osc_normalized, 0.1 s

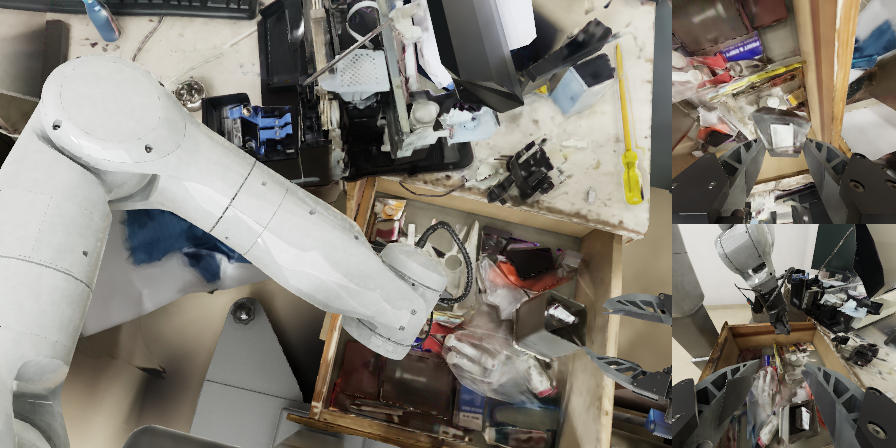R 268 -307 134, 18 86 -47, 98 -21 1, 55. L 333 -65 2, 42 -4 -91, 28 96 8, 36. Camera 113 -19 786, 30 8 -95, 24 -97 0

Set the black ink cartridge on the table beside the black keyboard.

[0.000, 0.000, 0.000, 0.000, 0.000, 0.000, -0.41, -0.043, 0.152, 0.073, 0.004, -0.003, 0.015, 0.34]
